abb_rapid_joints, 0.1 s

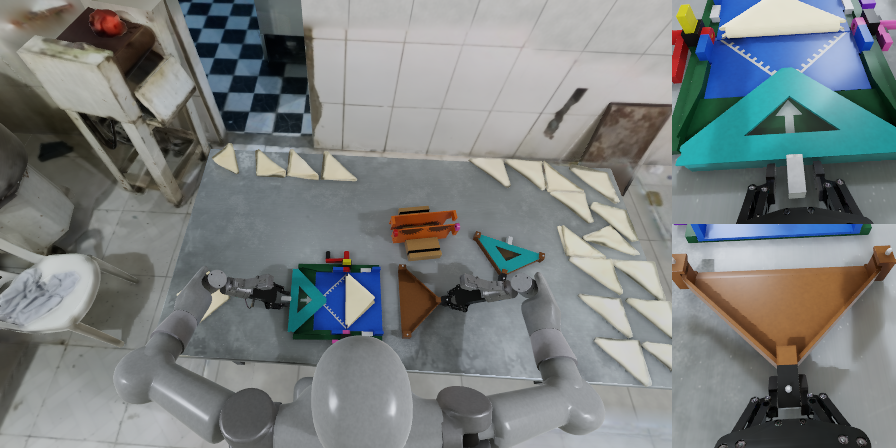R joints 35 71 -52 -68 37 -17 80, 371 -341 32, 3 75 -66, 100 -4 0, 18. L joints -67 61 99 -72 -51 -20 -64, 389 220 20, -3 -81 -59, -100 3 0, 35. Camera 14 45 1227, 49 -1 -87, -1 -100 0
T_ROB_R: MoveAbsJ [34.6,70.6,-51.6,-68.1,37.1,-17.3,79.6], vmax, fine, tool0;
T_ROB_R: g_MoveTo 18.0;
T_ROB_L: MoveAbsJ [-66.9,60.9,99.2,-71.9,-50.6,-20.1,-63.5], vmax, fine, tool0;
T_ROB_L: g_MoveTo 35.4;

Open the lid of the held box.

T_ROB_R: MoveAbsJ [34.6,71.2,-51.5,-70.3,37.3,-15.7,78.7], vmax, fine, tool0;
T_ROB_R: g_MoveTo 3.8;
T_ROB_L: MoveAbsJ [-67.3,61.6,98.9,-71.6,-50.9,-20.3,-64.8], vmax, fine, tool0;
T_ROB_L: g_MoveTo 36.3;
